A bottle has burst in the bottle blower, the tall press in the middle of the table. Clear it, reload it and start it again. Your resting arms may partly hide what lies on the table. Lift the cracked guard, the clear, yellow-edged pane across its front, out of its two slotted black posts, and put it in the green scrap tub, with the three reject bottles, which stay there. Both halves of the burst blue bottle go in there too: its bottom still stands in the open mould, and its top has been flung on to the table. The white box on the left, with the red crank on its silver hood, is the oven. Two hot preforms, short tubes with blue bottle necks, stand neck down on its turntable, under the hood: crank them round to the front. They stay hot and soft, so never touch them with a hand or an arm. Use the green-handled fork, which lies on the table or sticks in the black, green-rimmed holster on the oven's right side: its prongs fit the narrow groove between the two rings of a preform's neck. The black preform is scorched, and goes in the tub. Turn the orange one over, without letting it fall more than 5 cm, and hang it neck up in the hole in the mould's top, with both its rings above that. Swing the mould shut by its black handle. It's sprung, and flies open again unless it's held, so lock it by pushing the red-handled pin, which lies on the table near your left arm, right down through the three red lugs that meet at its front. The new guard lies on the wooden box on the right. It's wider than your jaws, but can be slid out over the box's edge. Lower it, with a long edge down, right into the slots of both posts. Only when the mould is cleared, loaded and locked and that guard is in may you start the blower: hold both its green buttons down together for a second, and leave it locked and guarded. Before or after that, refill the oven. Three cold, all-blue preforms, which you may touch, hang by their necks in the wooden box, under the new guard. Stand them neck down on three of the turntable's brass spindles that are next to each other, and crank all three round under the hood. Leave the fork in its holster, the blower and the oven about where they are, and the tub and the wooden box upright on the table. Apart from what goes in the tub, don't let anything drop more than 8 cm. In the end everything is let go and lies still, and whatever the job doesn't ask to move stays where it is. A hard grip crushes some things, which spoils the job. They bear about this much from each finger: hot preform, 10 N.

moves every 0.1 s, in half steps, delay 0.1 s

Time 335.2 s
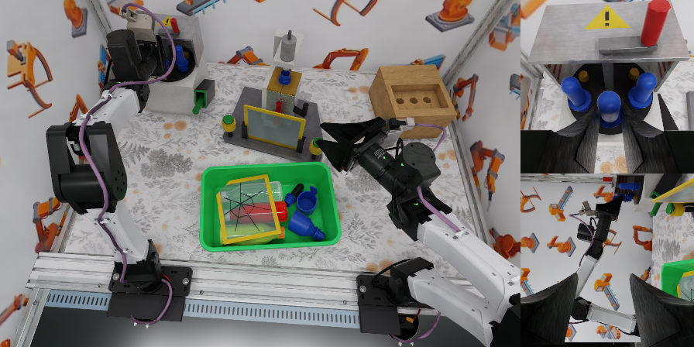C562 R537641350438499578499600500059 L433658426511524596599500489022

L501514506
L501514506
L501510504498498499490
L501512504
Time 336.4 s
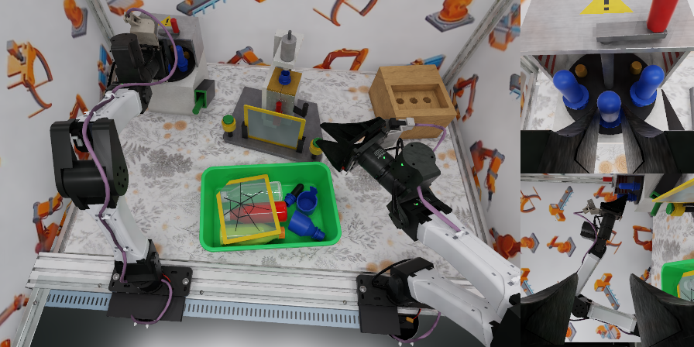C562 R537641350438499578499600500059 L433663427511527596599499489022

L500508502
L500506502
L500506502
L500504500
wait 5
L498504500
hold
L498504500
L496502501498500500520
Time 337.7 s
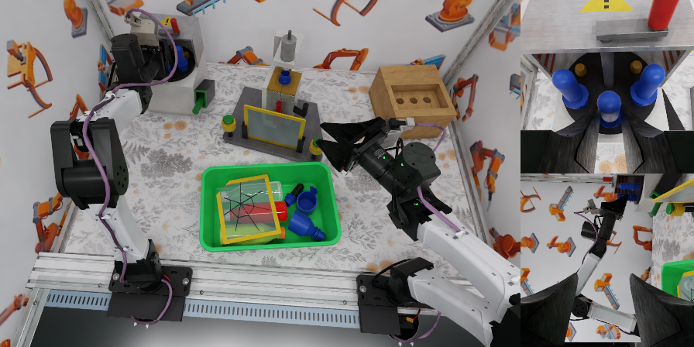C562 R537641350438499578499600500059 L433663427511527596599499489022

L496504501498500500520
L498502500498500500515
hold
L504494499
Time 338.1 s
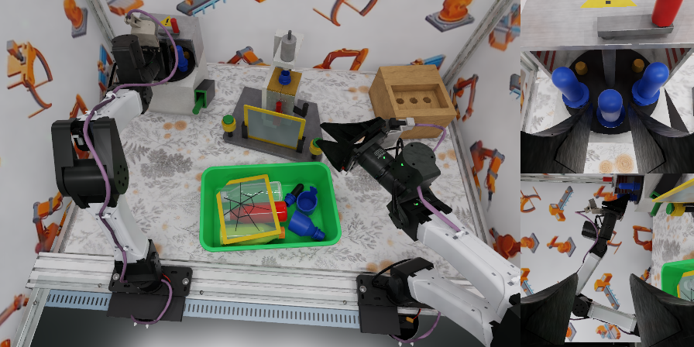C562 R537641350438499578499600500059 L432664427510528595599499490040

L502494500
L501494498
L503494495
L503490487498502499500
L503486479
L501480471
L502468463
L502460454500502498500
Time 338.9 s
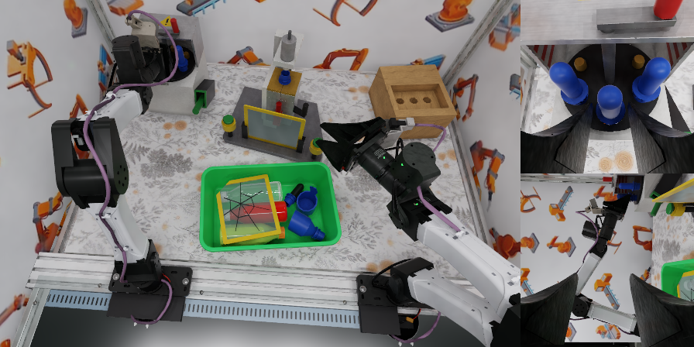C562 R537641350438499578499600500059 L432666426510531595599499490040

L499452451
L493438450500498500500
L486432448500494502500
L495412452507486503500
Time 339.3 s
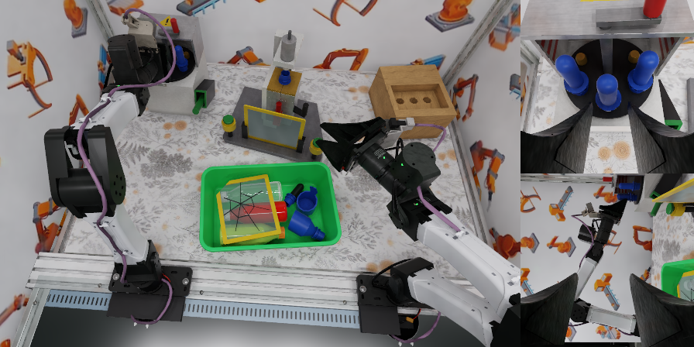C562 R537641350438499578499600500059 L433661421510531594599499490040

L505392458513480503500
L539380473523480501500
L575374487528482498500
L568398511525488494500
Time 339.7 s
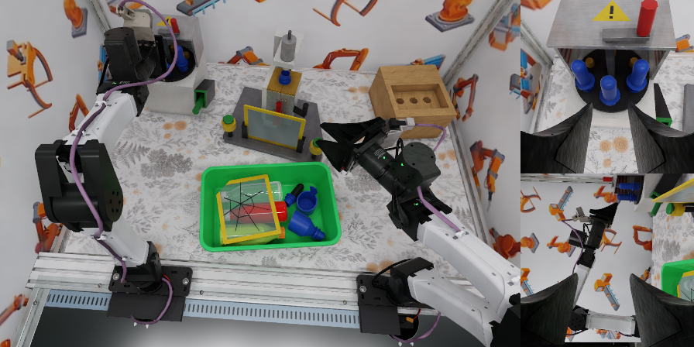C562 R537642350438499578499600500059 L435650417503528596600502497040

L538418524521490495500
L507440531517490494500
L496466534511492495500
L500484529507496496500
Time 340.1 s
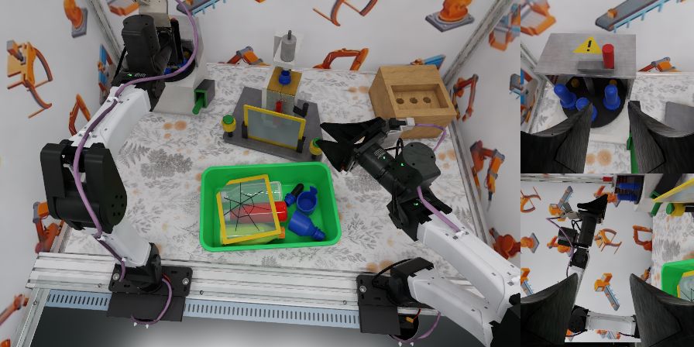C562 R537642350438499578499600500059 L444641420501520598600501498040

L500484525507498496500
L499474523509498496500
L500468525509498496500
L502470524509498496500
